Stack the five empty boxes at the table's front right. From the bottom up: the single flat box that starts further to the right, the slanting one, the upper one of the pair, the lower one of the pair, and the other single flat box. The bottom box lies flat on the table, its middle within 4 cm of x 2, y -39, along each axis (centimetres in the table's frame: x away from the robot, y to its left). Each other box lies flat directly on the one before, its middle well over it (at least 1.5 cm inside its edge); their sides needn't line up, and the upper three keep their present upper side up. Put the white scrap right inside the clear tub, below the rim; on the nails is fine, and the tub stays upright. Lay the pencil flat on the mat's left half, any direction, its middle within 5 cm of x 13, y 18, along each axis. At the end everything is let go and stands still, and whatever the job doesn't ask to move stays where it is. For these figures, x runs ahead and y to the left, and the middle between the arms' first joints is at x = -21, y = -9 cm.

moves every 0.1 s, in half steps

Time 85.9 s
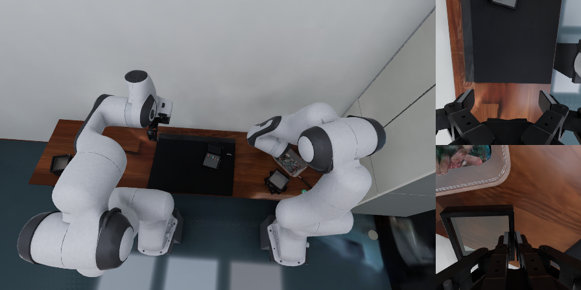C561 R562773401486596522415500448007e579626323 L433712382498600500494500400085e427627263

R498502505
R498500505
R500500504
hold
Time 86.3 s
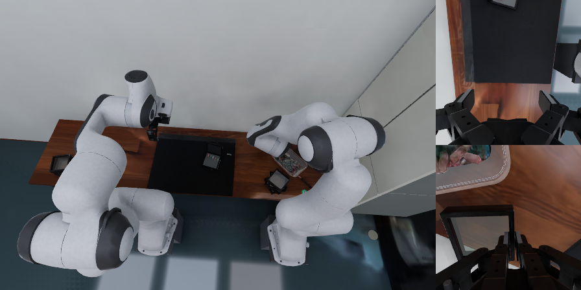C561 R562773402486596522415500448007e579626323 L433712382498600500494500400085e427627263

hold
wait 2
R504480495501492497493
R507462487499484494493
R515428467496458488493
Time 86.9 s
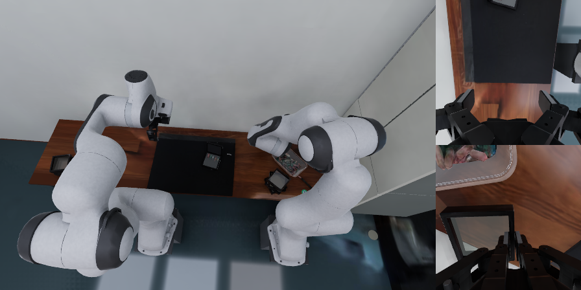C561 R562772402486597522416501445007e580626323 L433712382498600500494500400085e427627263

R522396443496438484493
R530390419495416482493
R535396400496402480493
R540428386494392480493
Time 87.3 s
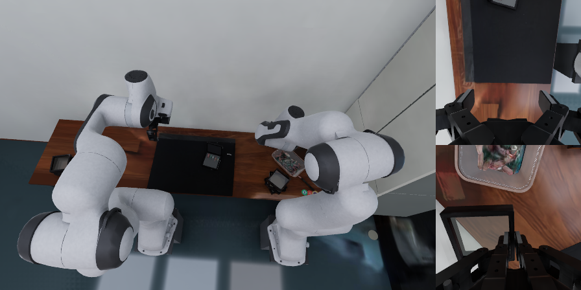C561 R567759396488598513447505415007e580621305 L433712382498600500494500400085e427627263

R541456384492386481493
R539478385492384484493
R536488388490382489493
R534490392488382495493
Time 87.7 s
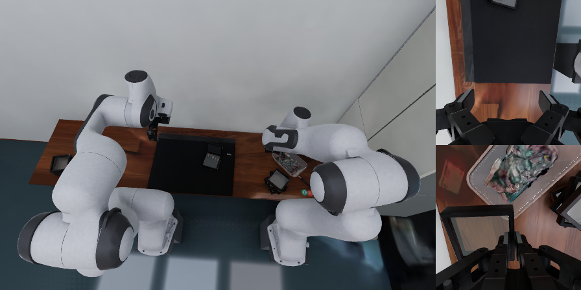C561 R574757382492600502502502400007e580619292 L433712382498600500494500400085e427627263

R532490393487382498493
R533490395488382502493
R531490396487382505493
R528490395487382509493
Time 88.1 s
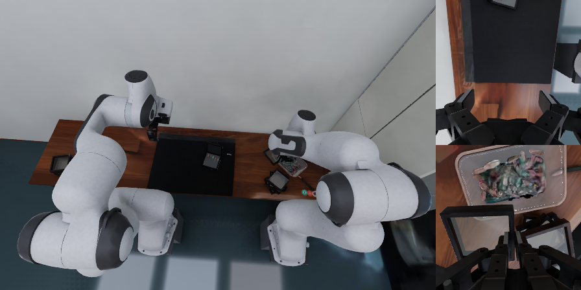C561 R579757370494599491551495414007e582619285 L433712382498600500494500400085e427627263

R528490395486382512493
R526490398486384516493
R525490401485388519493
R517496412485402519493
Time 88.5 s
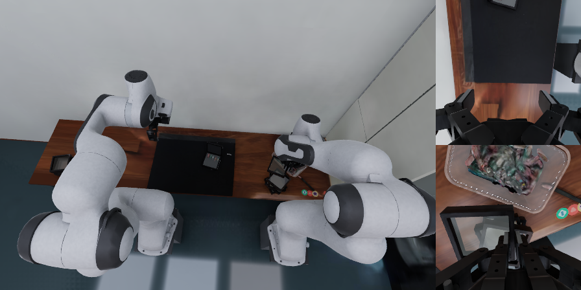C561 R586756356498598479592494462007e585620277 L433712382498600500494500400085e427627263

R513502421487414518493
R501516443492440515493
R495526460495462512493
R490530472497478508493
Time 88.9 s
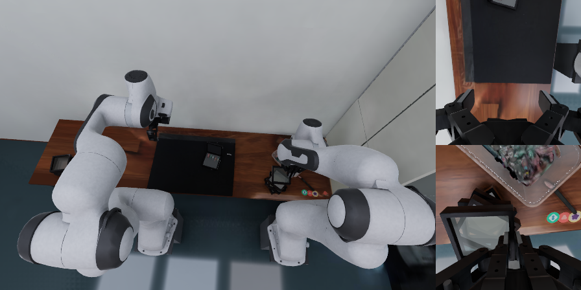C561 R589758350499597474599498488007e587620275 L433712382498600500494500400085e427627263

R489532483498486505493
R489526488500490504493
R490518489499492503493
R491512491499494503493
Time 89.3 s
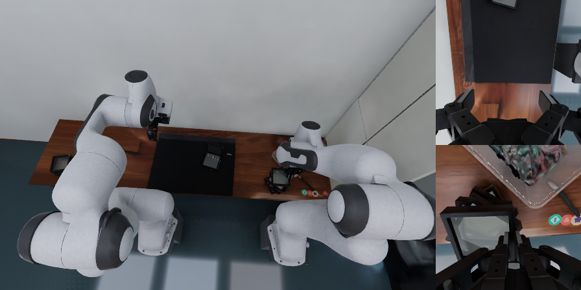C561 R588761349499597474600498491007e587620277 L433712382498600500494500400085e427627263

R491508491500494504493
R491506491500494504493
R491506491500494504493
R491506491
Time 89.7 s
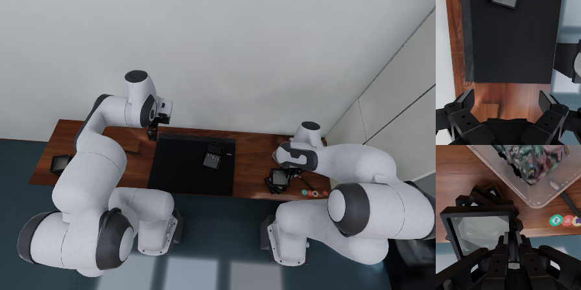C561 R588761348499596474600499493007e588620277 L433712382498600500494500400085e427627263

R493504495
R495502496
hold
hold
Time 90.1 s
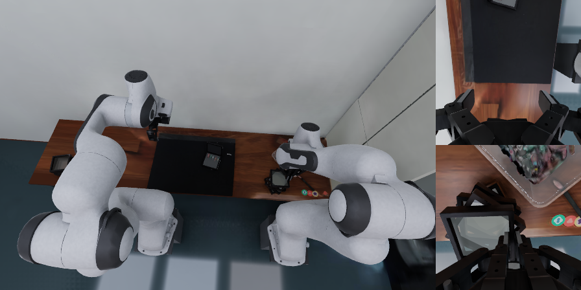C561 R587762347498596474600500494007e588620277 L433712382498600500494500400085e427627263

hold
hold
R498496501500500500515
R498494501500500500515
R498490501500500500514
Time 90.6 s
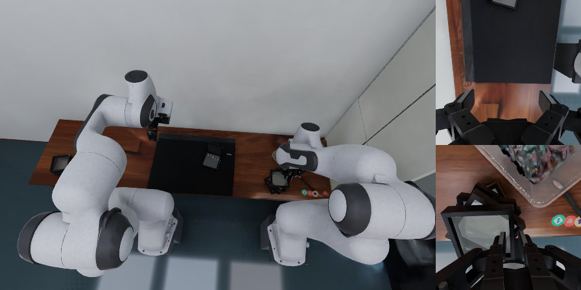C561 R587762347498596474600500494020e588620277 L433712382498600500494500400085e427627263

R500484500
R496466502
R492448502500498500500
R454448524503478505500
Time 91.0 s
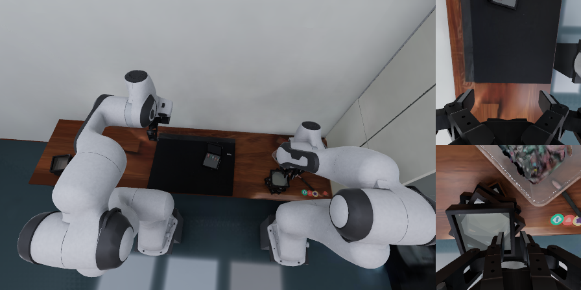C561 R587759348498597475600501495022e588620274 L433712382498600500494500400085e427627263

R417454548507458510500
R382468567511440512500
R362482577511432512500
R358494586511428512500
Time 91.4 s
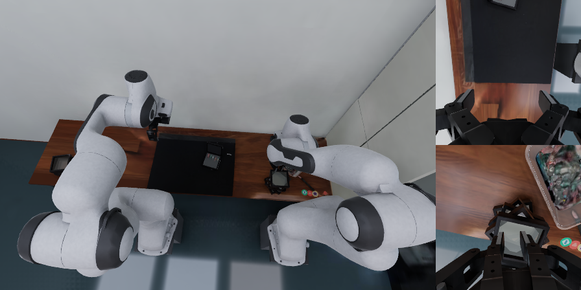C561 R571753357498598483597507525022e591621275 L433712382498600500494500400085e427627263

R356504592510426511500
R357514593509424509500
R356520596510424506500
R356536596509424504500
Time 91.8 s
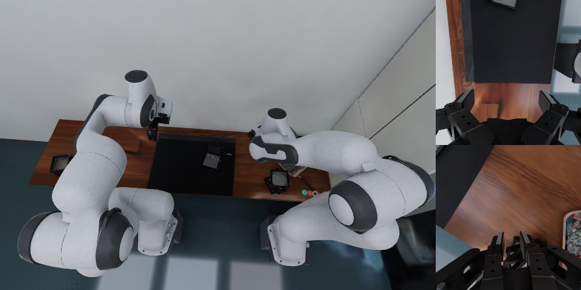C561 R550752370498600491579507560022e587619288 L433712382498600500494500400085e427627263

R356550596508426503500
R359568592507428501500
R364582590506432499500
R379584579506442499500
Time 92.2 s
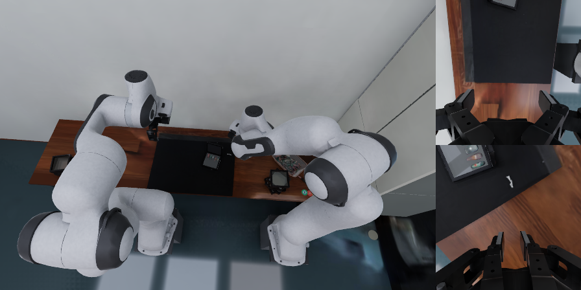C561 R531759381499600498552503585022e575621305 L433712382498600500494500400085e427627263

R395582571505450497500
R422566557504462498500
R442552544501470497500
R462532531501482497500
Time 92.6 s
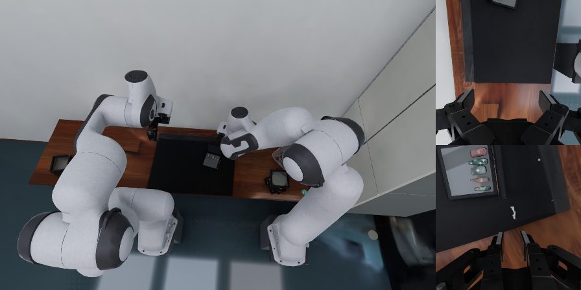C561 R521768388499600500535501594022e566625317 L433712382498600500494500400085e427627263

R475518522501490497500
R482510514
R487506509
R488506507
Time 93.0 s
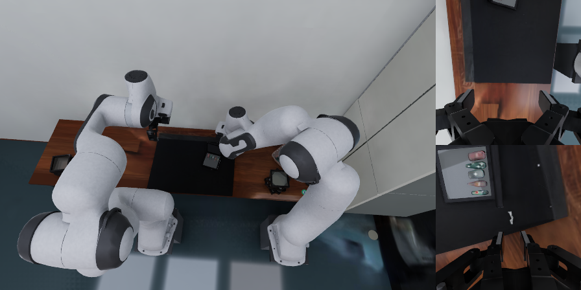C561 R520769390500600500533500594022e564627319 L433712382498600500494500400085e427627263

R488506507
R489506506
R493506504
R496504502
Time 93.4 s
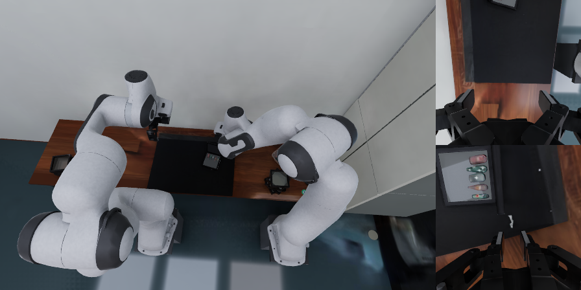C561 R518769390500600500531500595022e564627320 L433712382498600500494500400085e427627263

hold
hold
R504498500
R504496500
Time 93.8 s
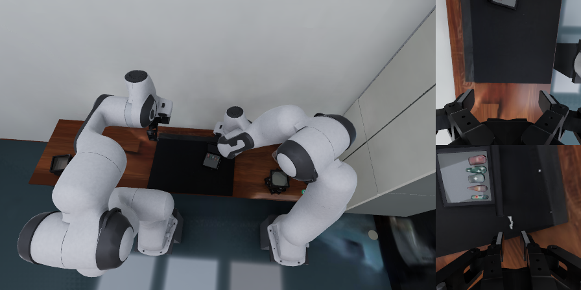C561 R518770391500600500531500595022e563627320 L433712382498600500494500400085e427627263

R504498498
R501498497
R501498497
R501498497
